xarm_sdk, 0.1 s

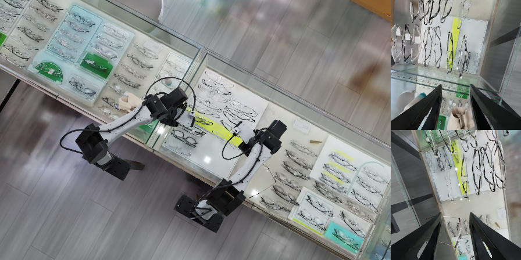R 344 -257 129, -1 27 -96, 96 -26 -8, 50. L 312 38 129, 15 -27 -95, -98 -19 -10, 49. Camera 133 -139 1522, 11 6 -99, 48 -88 0
right.set_servo_cartesian([343.9, -256.6, 128.9, -175.2, -15.0, 73.5])
right.set_gripper_position(430)
left.set_servo_cartesian([311.9, 38.1, 129.1, -174.0, -17.2, -80.9])
left.set_gripper_position(427)

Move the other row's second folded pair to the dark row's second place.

right.set_servo_cartesian([342.7, -258.5, 135.7, -176.6, -14.9, 74.7])
right.set_gripper_position(435)
left.set_servo_cartesian([312.7, 38.4, 138.9, -173.4, -18.0, -81.1])
left.set_gripper_position(436)
